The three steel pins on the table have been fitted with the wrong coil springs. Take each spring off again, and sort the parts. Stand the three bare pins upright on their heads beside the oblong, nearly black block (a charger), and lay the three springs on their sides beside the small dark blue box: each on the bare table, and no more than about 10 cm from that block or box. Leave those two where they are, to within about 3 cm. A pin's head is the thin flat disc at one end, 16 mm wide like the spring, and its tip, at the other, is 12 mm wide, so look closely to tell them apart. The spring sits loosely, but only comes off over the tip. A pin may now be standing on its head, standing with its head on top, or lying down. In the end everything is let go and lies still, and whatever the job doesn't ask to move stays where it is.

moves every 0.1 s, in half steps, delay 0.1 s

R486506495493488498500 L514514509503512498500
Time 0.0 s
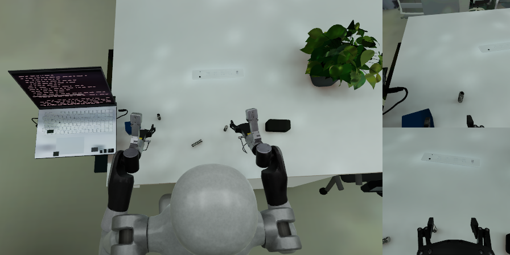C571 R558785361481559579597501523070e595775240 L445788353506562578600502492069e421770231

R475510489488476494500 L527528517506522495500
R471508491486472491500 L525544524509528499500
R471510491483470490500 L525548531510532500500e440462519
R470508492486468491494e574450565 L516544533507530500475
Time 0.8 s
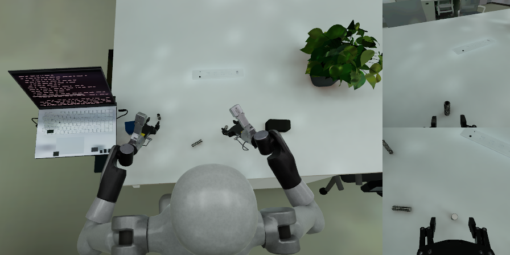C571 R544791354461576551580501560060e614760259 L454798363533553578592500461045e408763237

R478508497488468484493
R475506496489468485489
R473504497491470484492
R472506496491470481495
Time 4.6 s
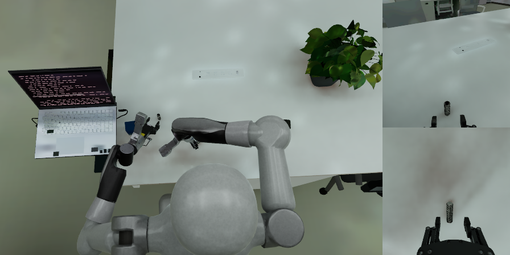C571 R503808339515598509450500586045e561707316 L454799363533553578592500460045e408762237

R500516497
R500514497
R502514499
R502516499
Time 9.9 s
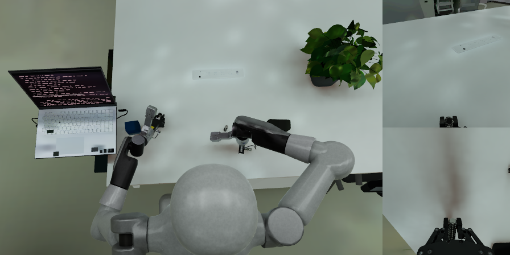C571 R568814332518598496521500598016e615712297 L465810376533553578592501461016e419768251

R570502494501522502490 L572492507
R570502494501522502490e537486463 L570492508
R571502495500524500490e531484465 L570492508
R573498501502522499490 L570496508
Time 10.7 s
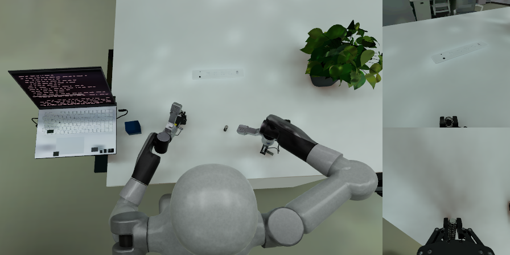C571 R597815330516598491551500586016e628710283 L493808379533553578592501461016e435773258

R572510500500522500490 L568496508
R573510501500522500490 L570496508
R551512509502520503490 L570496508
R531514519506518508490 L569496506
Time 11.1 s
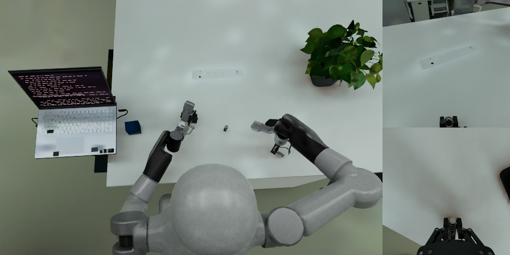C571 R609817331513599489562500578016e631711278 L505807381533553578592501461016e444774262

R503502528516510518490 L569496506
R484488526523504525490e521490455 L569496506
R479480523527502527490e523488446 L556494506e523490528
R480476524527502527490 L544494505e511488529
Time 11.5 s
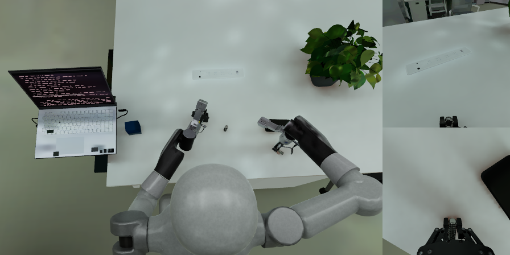C571 R608817336498600501567500575016e634711272 L519807382533553578592500461016e453773265

R483478520524502527490 L524486505
R484478519526500528490 L514480502
R486480515526500528490 L506466501
R489482513526502526490 L501454502
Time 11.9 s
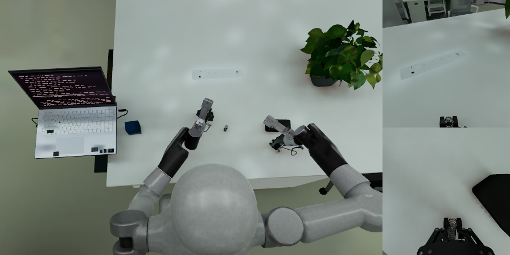C571 R603813340477595520566500575015e637710261 L524804382533553578592501460016e454771269

R490482510524502527490 L501448504e484490519
R492484506523502528490 L500450503e482488523
R498488504524502527490 L495470504
R500490503524502527490 L497490502
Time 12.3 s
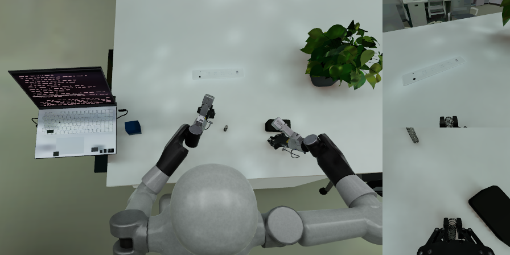C571 R599808343458582538566500575016e639710253 L524795382533553578592500460016e452770272

R503492500522502526490
R503494500523502525490
R505496496523500525490 Le484492512
R505500494522500526490 Le483492515
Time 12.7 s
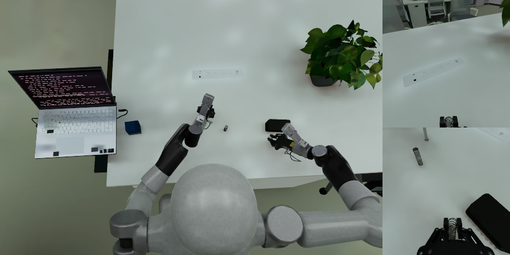C571 R598805345442563553567499574016e639710252 L524794382534553578592500460016e452770272

R504502492522500526490 L498498504
R505504489522500526490
R508506484522498526490
R510510483520498525490
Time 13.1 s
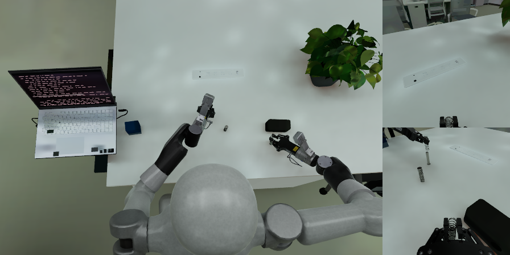C571 R600802344431534564568499574016e637714259 L524794383534553578592500460016e450769274

R509512481517498520490 Le482492513
R504510482515498517490 Le482490516
R500492490507498510490e500520493 L495498504
R495482494e508494474
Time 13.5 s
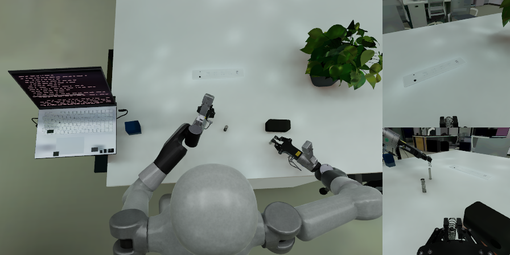C571 R601801342427518566567500574016e635720265 L524794383533553578592501460016e448768275

R506470501
R504482502
R502480506
R500480503 Le487492512
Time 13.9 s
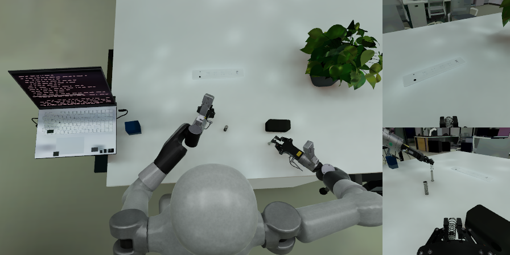C571 R601798341427518566567500575015e636718261 L524794383533553578592500460016e448768275

R502480503 Le487490512
R501482504
R501482504
R501480504
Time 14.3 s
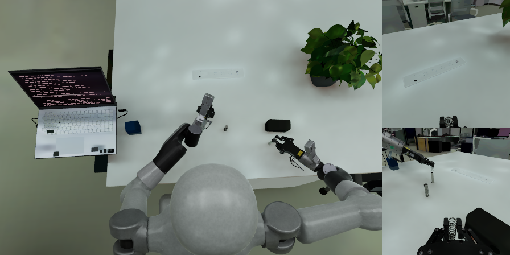C571 R601795341427518566567500574016e637716259 L524794383533553578592501460016e446767276

R501484504
R501490504
R500496503
hold
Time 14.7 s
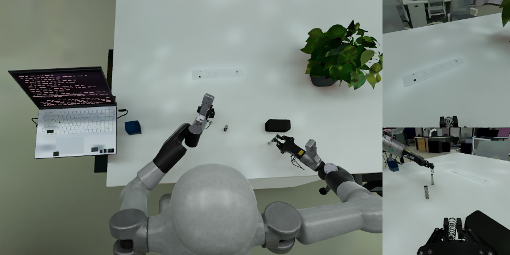C571 R601793342427518566567500574016e638715258 L524794382533553578592500460016e446767277

hold
L494484495497504500490
L486466491494506502490
L468458486489516505490
L456464480484526509490
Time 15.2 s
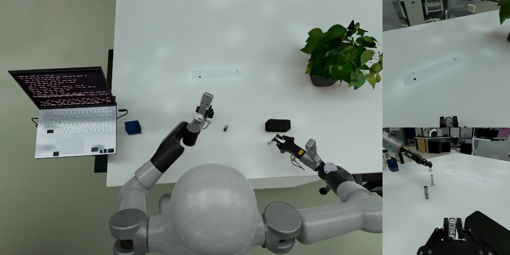C571 R601793342427518566567500574016e638715258 L522791380537557574590500456016e443765278

R478494504498500497490 L439472480484526512490
R455488506496498495490 L440476479484526512490
R441482511494498492490 L439484478483526515490e419432535
R437488512491496487490 L438490476485528516490e418418537
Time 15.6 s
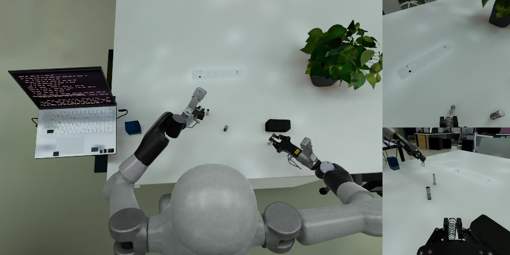C571 R595793342427523565566500575016e638713256 L512788374545569556579498438016e429757283

R435486513491496487490 L435494478487528519490
R432490512488496487490 L435498476487528519490
R431494511488496487490 L435500476488528521490
R432494512491494487490 L433504477488526521490
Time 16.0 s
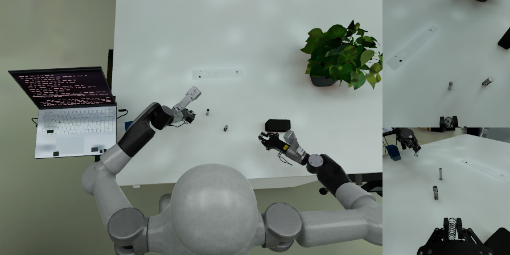C571 R582793344429537560564500577015e639710252 L501787367547580537563499422016e416740289

R431498511491494487490 L438506476488526521490e465402520
R427500511489494485490 L439506478489526523490e474404519
R424500511489494485490 L434504481493528525490
R424500511489494485490 L439508478492528523490
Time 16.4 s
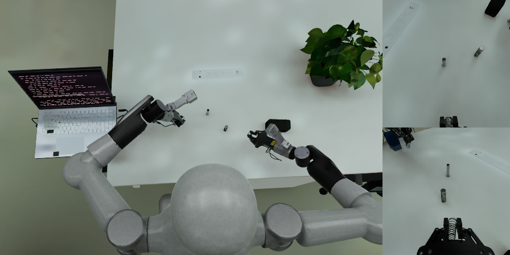C571 R569794346433551554562500578015e639711254 L489789361540590520546499411016e409723292

R425504510489492485490 L440512475492526523490
R425504510491492487490 L442512475494528522490
R425504510489494485490 L442514475495528524490
R424506508489494485490 L442516475495528524490
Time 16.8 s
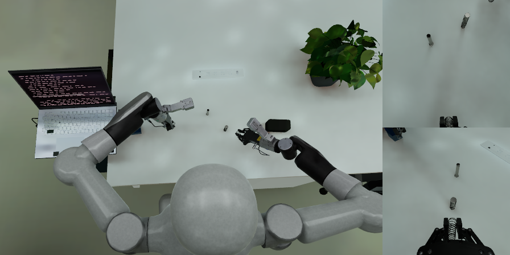C571 R553796349439565546559500580015e636714264 L475793355525597506523500403016e408711294

R423504509489492485490e476530559 L446518473497528522490
R424508508489492485490e470532561 L447520475498528524490
R424514504488494487490 L449522471498530524490
R426516504488494484490 L452524471499530523490
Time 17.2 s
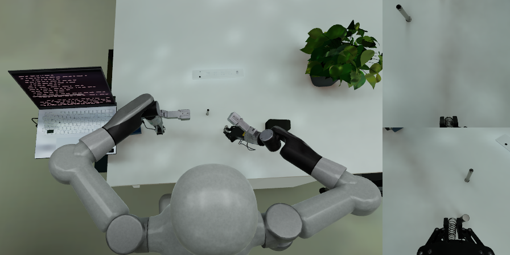C571 R541798350445574539557499582015e631717275 L465796350511599501505500400016e408706294

R424510511491492484490 L453528470500528524490
R425512510489492485490 L453530470500528524490
R427512511489494485490 L457534472502530523490
R427512511491494484490 L458536473504530522490e508480504
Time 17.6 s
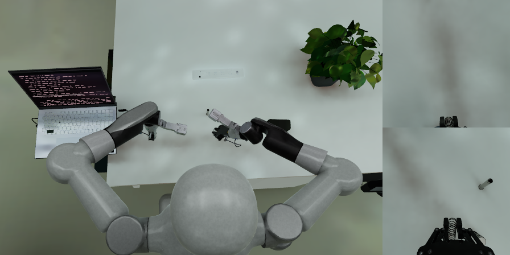C571 R528801352453583530554500584015e621721290 L454802345493600502484501401016e408703294

R425514510491494484490e424526563 L464542474504530522490e510486507
R425516510491494484490e416522559 L465542479507530522490
R425522505489494485490 L479544481506524518490
R428522506490494483490 L486542481503520515490
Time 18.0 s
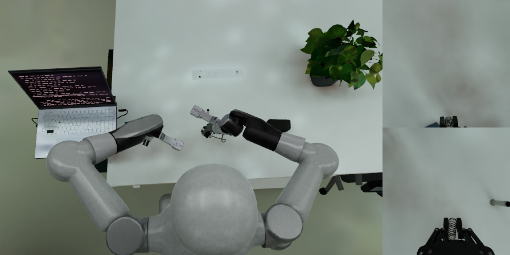C571 R514805354463590522551499586016e605724302 L446810341479597510464501407016e410701295

R430522506490494483490 L493532488503516510490
R436522504491494484490 L497524490500508507490
R457516502493496490490e431478528 L501516494
R466514500495496494490e442472522 L502512496500504503490e495522496
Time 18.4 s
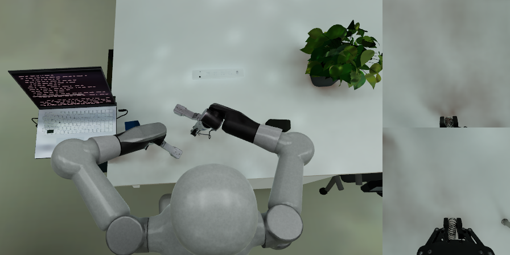C571 R501810355474596513547501588016e586725311 L444816340473595514456500410016e411704297

R474514512499498491490 L500508497e491522494
R471514504497498492490 L502510493
R479512498495498494490 L502506499
R484510499496498495490e463476510 L503506498500500500514
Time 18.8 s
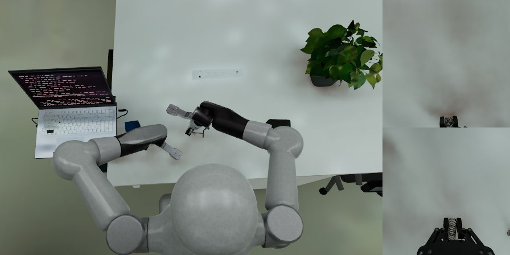C571 R497812356478597512547500588016e577722314 L444817340472595514455500411016e411706296

R488512501e466472508 L502506496500500500513
R490508507501498494490 L502506496499500498510
R491510501 L503504498
R489510498
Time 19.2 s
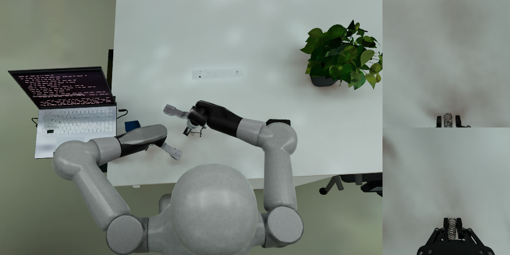C571 R495813357481598510546500589016e571718315 L444818339472595514455500411027e411706296

R494514499e480490503
R495512496499498498514e480486503
R500504503500498497514
R498502501500500500511
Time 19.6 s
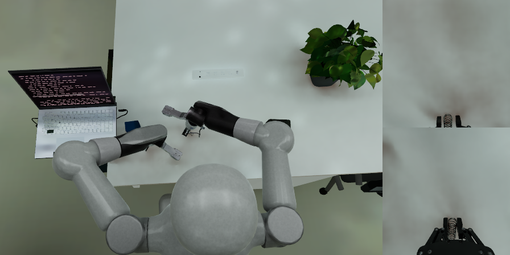C571 R494815357482598510545500589021e568717315 L444818339472595514455500411027e411707296

hold
hold
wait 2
R516484498498502497500 L505476504498500494500
R533464498495502494500 L510454507493500488500
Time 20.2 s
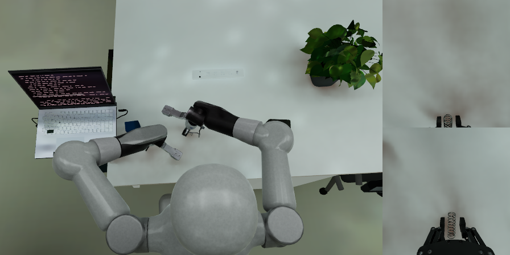C571 R494815356482598509546500589028e569716315 L445818339473595513455500411027e410706296

R549452506497502492500 L524446520493500483500
R555454507497504492500 L534452527494500482500
R562462504497504492500e527444500 L544464533494500482500
R564466503497504492500e525438497 L549472533493500483500
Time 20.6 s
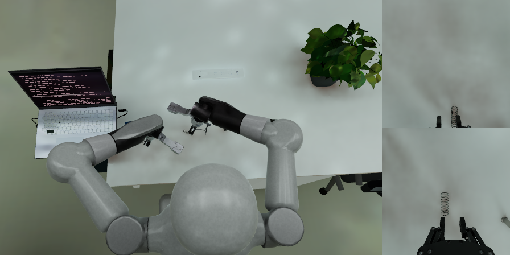C571 R504808356488599506547501588028e574710316 L451809342485599507455500411027e409703295

R570468508500502490508 L555484531493500483505
R568472505497502490508 L557492530491500481505
R570476504496504491509 L557498528490500483505e536506526
R570478504497504492506e520454490 L558500529490500483500e542506527
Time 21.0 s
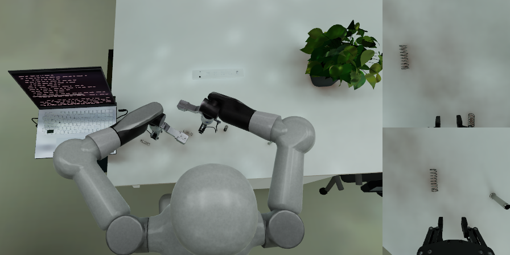C571 R517802356494600503549500587036e579701314 L462806348499600501455500411031e413704298

R572482504496504491507e515450489 L556504529491502484500
R574480510497502490505 L556508526493502483500
R571484510496504491500 L560512521491500481500
R569490506494504492500 L557512518491500484500
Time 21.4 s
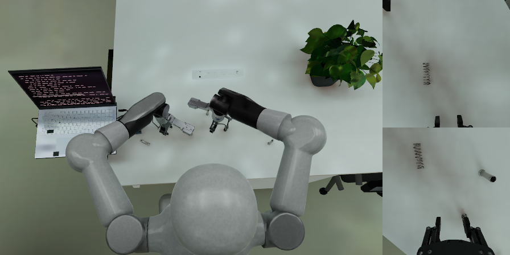C571 R532799356501600500551500586043e583694313 L474807354513599494455500411033e421707302

R543494508 L537510510494500492500
R532500514499504496500 L535510507494502492500
R531504515e493490500 L536510508495502489500e531508512
R531506515499502496500e491492501 L535510507495500489500e530506510
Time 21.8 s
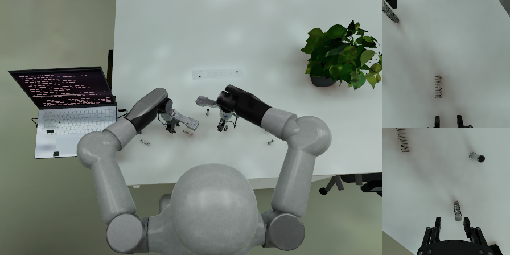C571 R541799358504600497552500585043e585692312 L483808357521597489455500411033e427712305

R521500512 L516506505
R508500507 L516508501498500497500
L518508497496502495500
L516508498496502495500
